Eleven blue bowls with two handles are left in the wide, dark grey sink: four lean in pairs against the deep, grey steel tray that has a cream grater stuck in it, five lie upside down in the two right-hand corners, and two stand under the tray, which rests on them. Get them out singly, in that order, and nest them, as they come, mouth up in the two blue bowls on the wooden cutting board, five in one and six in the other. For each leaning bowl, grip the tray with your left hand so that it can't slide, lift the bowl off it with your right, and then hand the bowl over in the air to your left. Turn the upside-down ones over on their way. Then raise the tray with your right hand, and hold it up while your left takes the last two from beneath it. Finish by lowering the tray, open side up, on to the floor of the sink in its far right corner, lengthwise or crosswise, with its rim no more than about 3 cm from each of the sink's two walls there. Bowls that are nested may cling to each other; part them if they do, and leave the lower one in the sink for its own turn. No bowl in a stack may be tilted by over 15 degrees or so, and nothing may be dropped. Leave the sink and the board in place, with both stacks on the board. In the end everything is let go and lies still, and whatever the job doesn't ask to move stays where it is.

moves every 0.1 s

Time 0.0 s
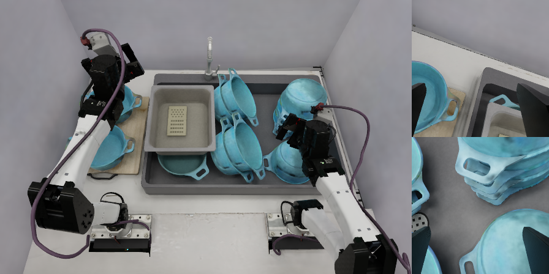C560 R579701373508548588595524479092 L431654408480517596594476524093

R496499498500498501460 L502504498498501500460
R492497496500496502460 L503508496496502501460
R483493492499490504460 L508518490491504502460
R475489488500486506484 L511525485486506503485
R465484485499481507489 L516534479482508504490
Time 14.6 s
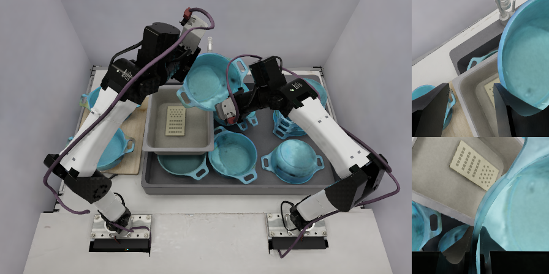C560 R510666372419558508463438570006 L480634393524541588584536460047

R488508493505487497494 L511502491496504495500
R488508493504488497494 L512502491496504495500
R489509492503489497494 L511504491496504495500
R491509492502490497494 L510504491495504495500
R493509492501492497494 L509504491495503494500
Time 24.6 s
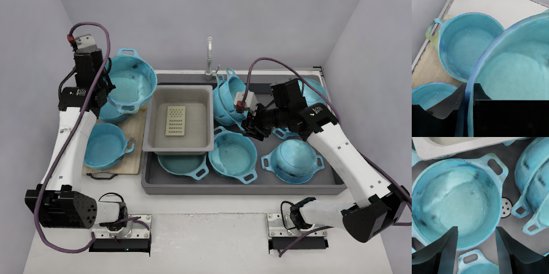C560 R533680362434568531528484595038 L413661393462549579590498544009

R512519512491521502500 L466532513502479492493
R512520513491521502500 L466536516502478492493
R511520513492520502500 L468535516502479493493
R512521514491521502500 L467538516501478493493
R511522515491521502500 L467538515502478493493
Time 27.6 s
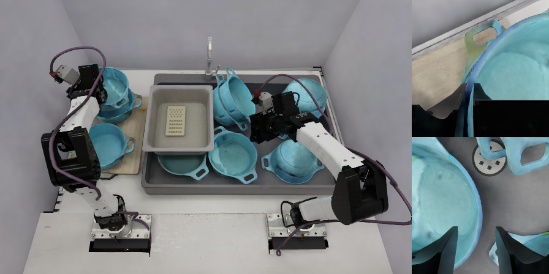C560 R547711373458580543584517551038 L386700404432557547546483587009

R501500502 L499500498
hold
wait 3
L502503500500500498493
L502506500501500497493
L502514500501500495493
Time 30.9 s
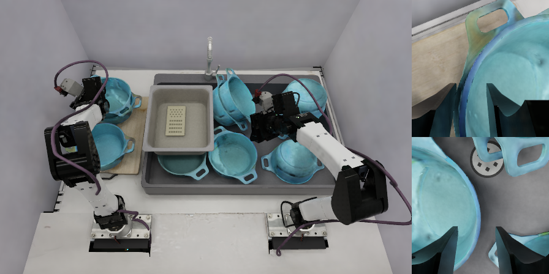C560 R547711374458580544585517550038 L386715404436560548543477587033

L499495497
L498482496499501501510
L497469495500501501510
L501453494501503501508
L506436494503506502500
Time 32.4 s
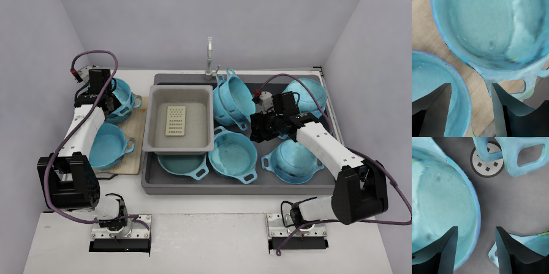C560 R547711374458580544585517550038 L410696393458569559576492564043

L536476494500519502500
L540477493499521502500
L542479492499522502500
L537479494500519501500
L541478492500521501500
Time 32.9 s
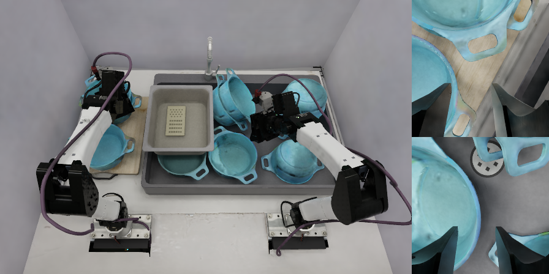C560 R547711374458580544585517550038 L423695390472573562589497545043

L542478492500522501500
L536479494501519501500
L539481493501520500500
L535482493501518500500
L536482493501518500500
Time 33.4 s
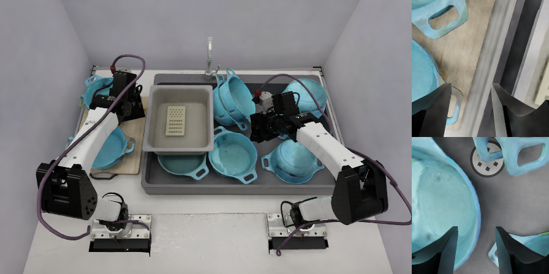C560 R547711374458580544585517550038 L435695386484577562597500525043

L534483494502517500500
L528485496503514499500
L523487497503512499500
L520488498503510499500
L518489498503509499500
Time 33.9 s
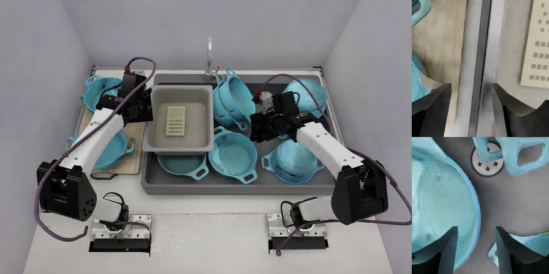C560 R547711374458580544585517550038 L443696384493579561599501511043

L516491499503508499500
L514493499503507499500
L513495499503506499500
L512496499503506499500
L511496500503505499500
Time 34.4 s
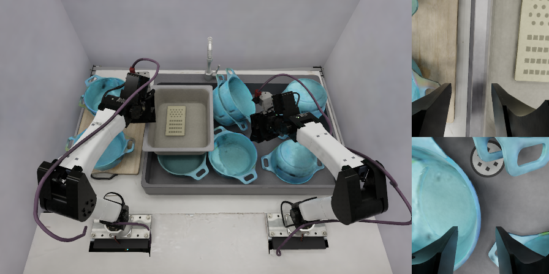C560 R547711374458580544585517550038 L446696384495579561600501506043

L509496500503504499500
L508494501504503499500
L508494502504503499500
L508494502504503499500
L508493502504503498500
L507493502504502498500
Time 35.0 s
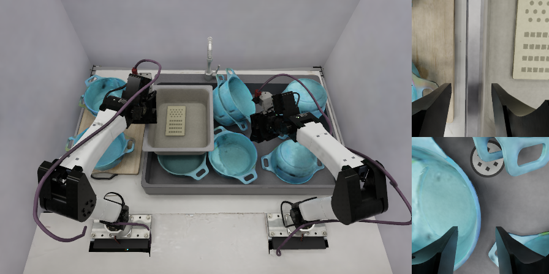C560 R547711374458580544585517550038 L447696383497579561600501504043

L504493502503501498500
L502494502
L501496501
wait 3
R499504501 L500502501
R498507502 L500504501
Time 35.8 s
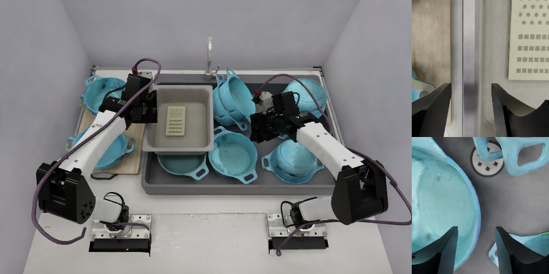C560 R547711373458580544585517550038 L448695384498577563600500503043

R495516503 L499510501
R492522506501499500500 L499517500
R489529509 L499521500
R487533511 L499521501
R486530512 L499514503501500500500
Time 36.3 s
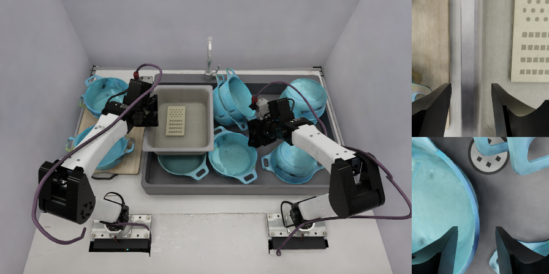C560 R546721372458581540585519550038 L448701383498578563600500503043

R487525513504500500500 L499510503
R490516514505501500500 L499506503
R492510513505501500500 L498504502
R494506511504501500500 L498503501
R495504509504501500500 L498504500
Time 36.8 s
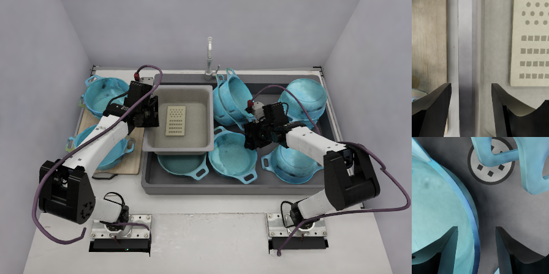C560 R544726374458580542584518551038 L448702384499577564600499502043

R496503507 L498504499
R497503505 L497504499
R497503505 L497504499499500500460
R497502505 L498503500499500500460
R498503504 L499501500500500500469
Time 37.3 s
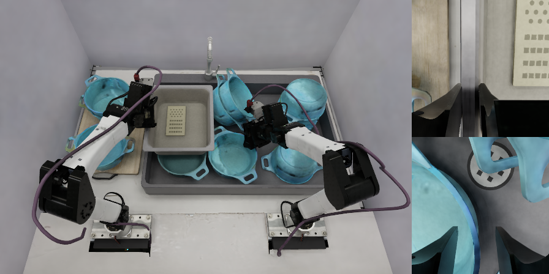C560 R543727375458580543584517551038 L448702384498577564600500503017

R499502502 L500501500500501500484
L500501500500501500484
L500501500500501500484
R500500500499500500462
R500500500499500500462
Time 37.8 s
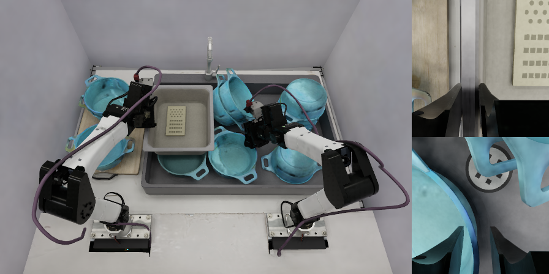C560 R543727376458579544585517551017 L448702384499577564600500502017

R500500500499500500474
R501500500499501499492
R501500500500501499492
R501500500500501499492
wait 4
R502497500
R503494500
R507486500
R512478499
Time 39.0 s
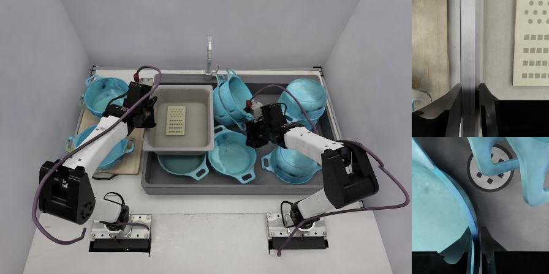C560 R543727375459580543585517550008 L448702384499577564600500502017

R517465499
R520452499
R515452503503498502492
R512447504505497503492
R510447501504496504492
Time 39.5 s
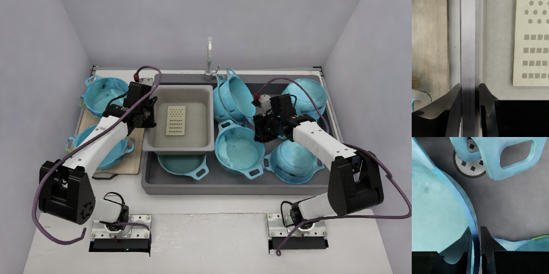C560 R550717376463582543587514547008 L448702384499577564600500502017

R510449497502496504492
R509442499504497506492 L500500500499500500530
R507439499505498506492 L500500500499500500530
R507439498505498507492 L500501500499499500528
R503437499506500507492 L499500500
